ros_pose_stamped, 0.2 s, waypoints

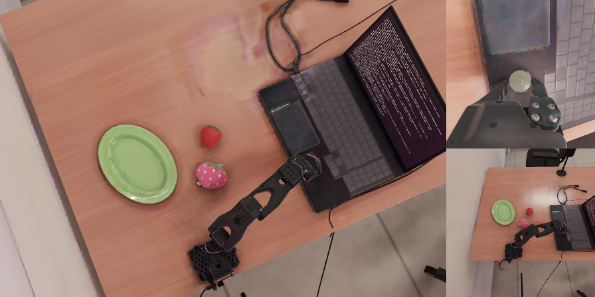R 78 -305 34, 8 -32 -94, -11 -94 31, 24. Camera -96 15 1587, 19 -9 -98, -44 -90 0
pose: {position: {x: 0.0776, y: -0.3055, z: 0.0342}, orientation: {x: 0.985, y: -0.049, z: 0.048, w: 0.161}}
gripper: {position: 0.0245}

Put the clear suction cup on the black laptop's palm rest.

pose: {position: {x: 0.0776, y: -0.3055, z: 0.0342}, orientation: {x: 0.985, y: -0.050, z: 0.048, w: 0.161}}
gripper: {position: 0.0222}
